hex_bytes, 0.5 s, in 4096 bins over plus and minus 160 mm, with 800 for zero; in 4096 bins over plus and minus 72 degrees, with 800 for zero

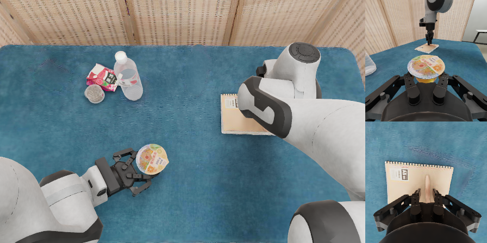R 272 819 362, 0 100 0, 100 0 7, 36. L -96 787 179, 80 35 49, 52 0 -85, 61. Camera 858, 0 93 37, 100 0 0

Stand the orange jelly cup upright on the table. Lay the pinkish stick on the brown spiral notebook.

7E37EF74A8278018079358017FF800800800800BF8
